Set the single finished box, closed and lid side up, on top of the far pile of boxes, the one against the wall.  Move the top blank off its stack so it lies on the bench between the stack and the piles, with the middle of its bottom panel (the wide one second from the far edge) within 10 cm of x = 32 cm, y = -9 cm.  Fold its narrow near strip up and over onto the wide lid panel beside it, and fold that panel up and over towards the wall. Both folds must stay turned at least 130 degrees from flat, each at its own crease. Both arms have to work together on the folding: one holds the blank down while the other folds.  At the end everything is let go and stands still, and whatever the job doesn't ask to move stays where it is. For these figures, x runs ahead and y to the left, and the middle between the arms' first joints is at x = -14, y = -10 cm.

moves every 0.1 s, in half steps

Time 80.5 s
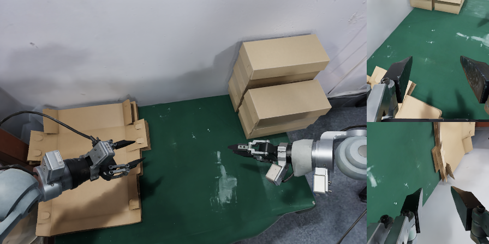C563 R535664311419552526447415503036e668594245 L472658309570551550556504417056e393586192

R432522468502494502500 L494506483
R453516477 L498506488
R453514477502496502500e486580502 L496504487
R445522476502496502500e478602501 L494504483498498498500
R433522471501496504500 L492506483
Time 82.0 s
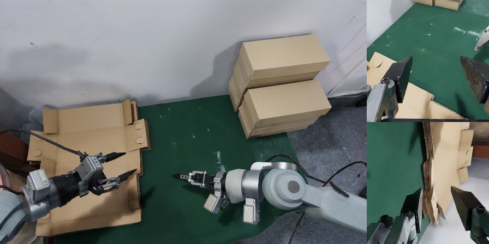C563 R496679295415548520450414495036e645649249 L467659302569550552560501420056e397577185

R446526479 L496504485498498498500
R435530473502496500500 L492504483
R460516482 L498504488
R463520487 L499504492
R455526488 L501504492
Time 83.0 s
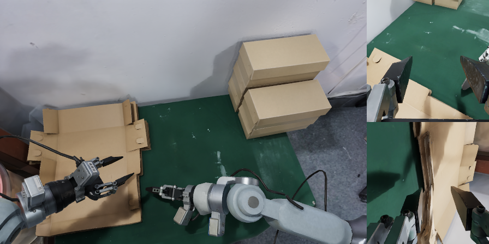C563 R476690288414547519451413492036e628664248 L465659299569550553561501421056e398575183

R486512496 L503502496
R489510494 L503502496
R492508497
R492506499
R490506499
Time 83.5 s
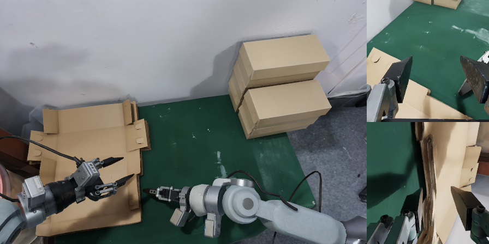C563 R474692287414547519451413492036e625666248 L465660299569550553561500420056e398575183

R490506497
R490506497
R494502499
hold
hold
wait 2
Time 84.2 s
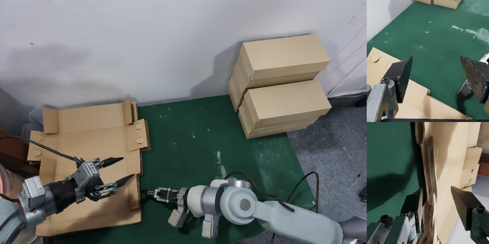C563 R473693287414547519451413492036e624667248 L465660299569550552561500420056e398575183

R479508503500500500488
R463516505500500500488
R471514504500500500491
R479514505
R477512505
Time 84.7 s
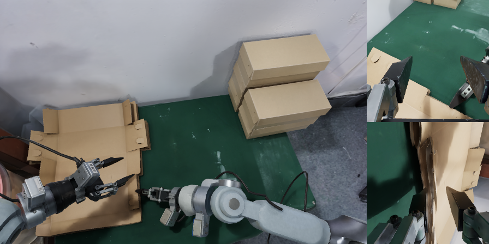C563 R466696288414547519451413492024e618670249 L465660298569550552561500420056e398575183

R475510503
R486506502
R488504502
R487502504
R488502502
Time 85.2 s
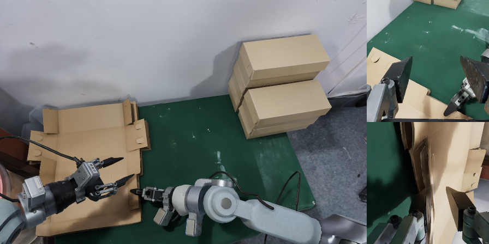C563 R462697288414547519451413492024e614671250 L465660299569550552561500420056e398575183

R490504503
R492504501
R494504503
R492502503
R492502503
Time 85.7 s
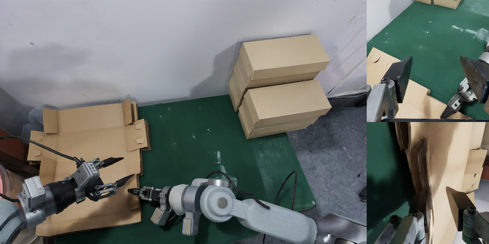C563 R460698288414547519451413493024e612672250 L465660299569550552561500420056e398575183

R496500501
hold
hold
hold
R500502500502500498476 L510504489500498498500
R502506500502500498476 L519510478
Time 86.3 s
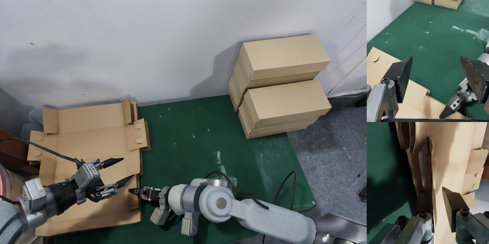C563 R460699289414547519450414492008e612672250 L466660297568550553561500421056e398574182

R506506501500498500486 L528512470500498498500
R510508501 L530510470
R526506504498500500500 L535512466500498498500
R538502505 L537512465
R555498508496500499498 L538514461501498496500
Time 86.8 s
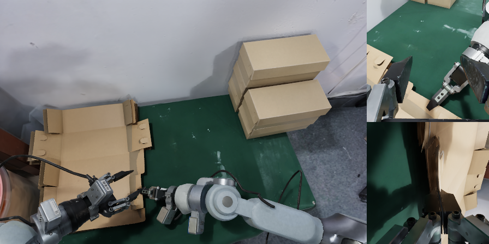C563 R466700289414548518450414492002e617670250 L474663290568548556563501422056e400571181

R568496507 L537512463
R555496508 L528512470
R556496504498502500498 L526508473500498498500
R564496503496500501498 L526510471
R574500506 L533512466501498496500
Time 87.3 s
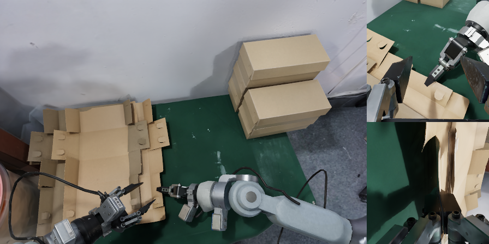C563 R482700291414548517450413494002e631662248 L481666282567547558565501424056e400568181

R574498508496500499498e560460478 L535512466
R574498506e556458475 L535512462499496496500e496490518
R574496508496502499498 L537510463e495492520
R548500505 L526510473
R546496504496500499498 L526508475500498498500
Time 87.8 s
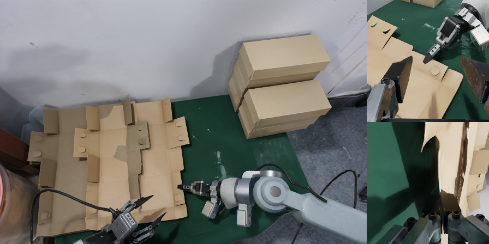C563 R498700292414549515450414498002e644651244 L487669275566546559566501425056e400567184

R560494504492500501498 L530510470
R575500510494500497498 L540514461499498496500
R550500507 L528508474
R548496505492500499498 L528510470501498496500
R560492504486500500498 L535512464503496496500
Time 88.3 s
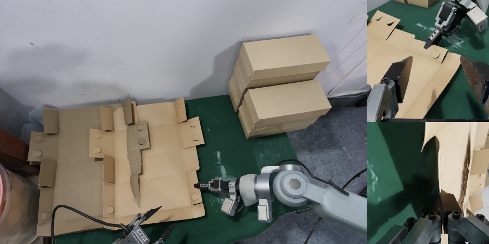C563 R512699293415551511449414504002e654640243 L495672268565544562568502427056e397570187

R575496512486500496498 L542518455499496496500
R575496514482500496498e533444496 L545522464
R575494514478502495498e528446500 L548528470499498496500
R564496517482502496498 L541524477
R559496514480500495498 L536534489
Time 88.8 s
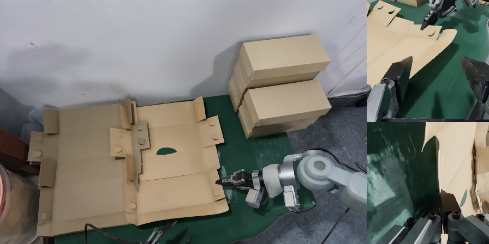C563 R529697295416554502447417519002e661626244 L505678261565542563570501428056e393583196

R552494515478500495498 L534538503
R548494519483500494498 L532534504
R530494514488502496498 L520522503
R524494513488502498498 L516518504
R523494509486500498498 L515518506
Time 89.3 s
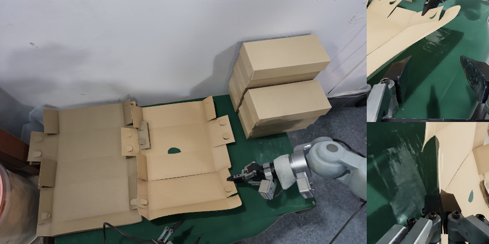C563 R538696297418556493445423531002e663621246 L512684262565542563570500428056e391597203

R525496511488500496498 L513518506
R519498509490500497498e502484514 L509514505
R515498508492500497498e502484514 L507512505
R513498506494500499498 L507510505
R508500503 L504506503
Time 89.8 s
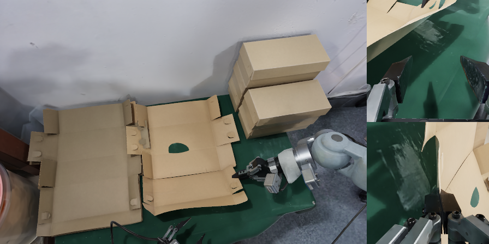C563 R542695299419557489443426537002e663618249 L514686263565542563569500428056e391602206

R508500503496500499498 L504506503
R510496503492500499498 L505506505
R511496506492500499498 L507506505
R507498505 L503506505
L501504504
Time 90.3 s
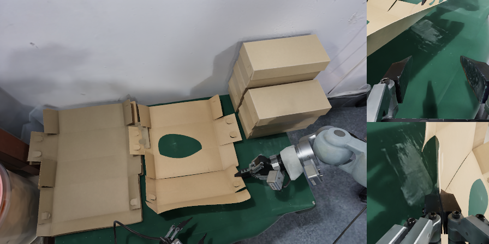C563 R544695299419557486443429540002e663618250 L515687263565542563569500428056e392604207

L499502504
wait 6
L498502518
L495504534
L493492539
L493482535
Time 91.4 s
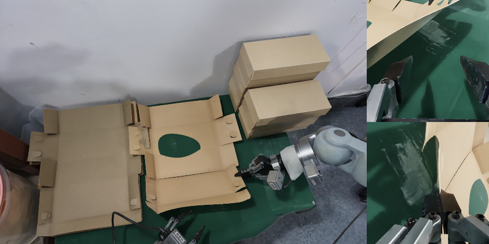C563 R544694299419557486443428540002e663618250 L514688269565543563570500428056e392604208

L496476528
L499474520
L497478520
L497482522
L496488526
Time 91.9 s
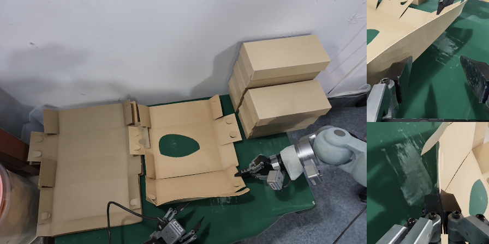C563 R544694299419557486443428540002e663618250 L513684274565543563570500428056e391602207

L496492526
L496500526
L496506526
L497512524
L495516522
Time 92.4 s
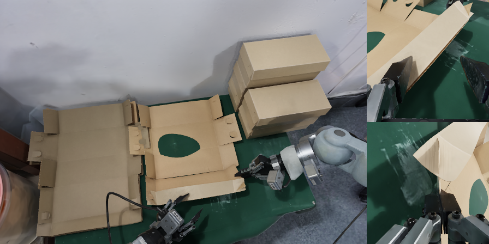C563 R544694299419557486443428540002e663618250 L513685280565542563570500428056e391603209

L496520514
L497520508
L500516502
L500512500
L498488502
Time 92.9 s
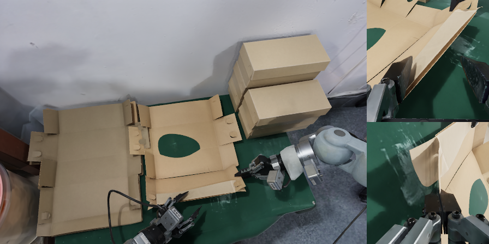C563 R544694299419557486443428540002e663618250 L512688282565542563570500428056e392605210

L493468507498504502500
L482466530497514506500
L473472553499522508500
L462482572501524510500
L457490577500524512500
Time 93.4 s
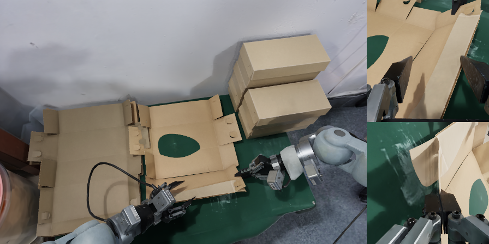C563 R544694299419557486443428540002e663618250 L507684290572549549556499417056e391599208

L463494566501518510500
L469502564501518508500
L471512565499522510500
L469510566501518510500e503534537
L475514565499518510500e506540543
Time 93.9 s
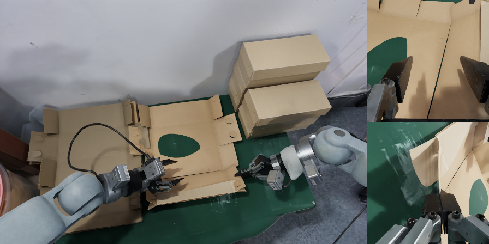C563 R544694299419557486443428540002e663618250 L501685304576556533539502408056e392604217

L479526566497520510500
L479526566497518508500
L474528569499516508500
L477534567499518510500
L480528560499514508500
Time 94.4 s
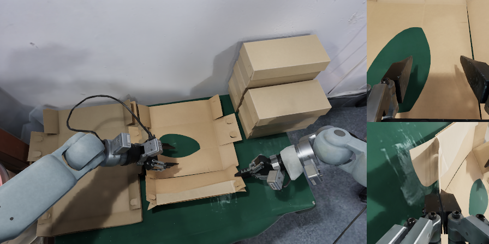C563 R544694299419557486443428540002e663618250 L498693318577562517522500402056e395613233

L483528548499510506500
L485530536499508504500
L490530527497506504500
L490520515e510518514
L495518509e506516503
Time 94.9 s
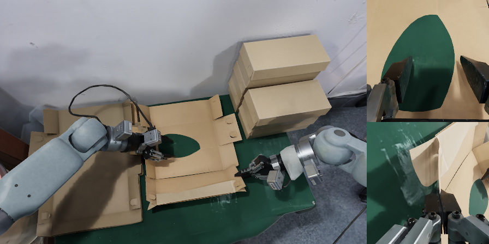C563 R544694299419557486443428540002e663618250 L495698326576564512516500401056e399617242

L497520506
L499520504
L498516502
L498518500
L498520498
